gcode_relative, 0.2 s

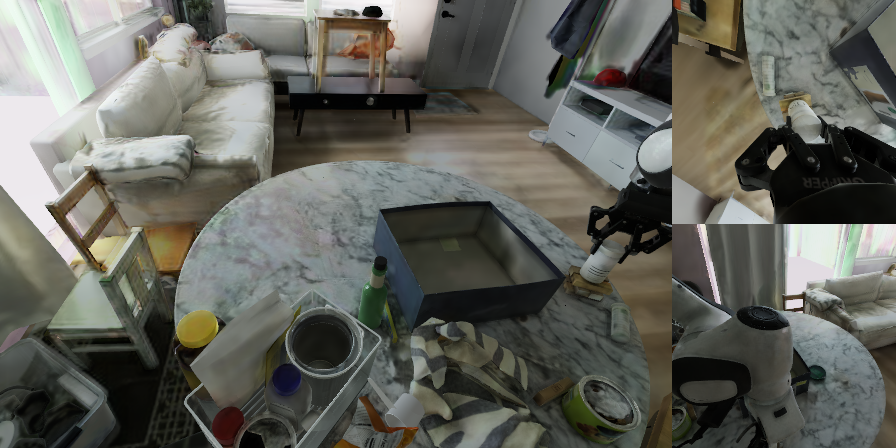R 361 -376 120, -3 2 -100, 96 29 -2, 46. Camera 373 423 585, 56 -54 -63, -65 -75 5

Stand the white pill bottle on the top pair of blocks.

G91 G1 X0.3 Y0.1 Z0.1 A0.0 B0.0 C0.0 S6.0
